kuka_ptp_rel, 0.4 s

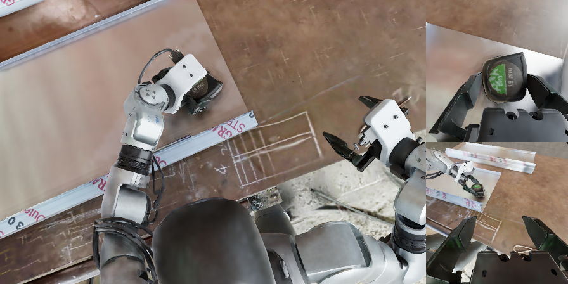R joints 9 -36 -67 -50 15 73 84, 176 -269 191, 74 35 -57, 41 -91 -4, 82. L joints -65 8 -30 36 3 43 -48, 355 -56 32, 22 -62 -75, -94 -34 2, 72. Camera 99 -7 956, 14 -5 -99, -32 -95 0

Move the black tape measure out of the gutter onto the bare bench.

L: PTP_REL {A1 3.28, A2 3.93, A3 3.24, A4 -15.47, A5 -1.80, A6 6.35, A7 -2.31}
L: GRIP(31.3)
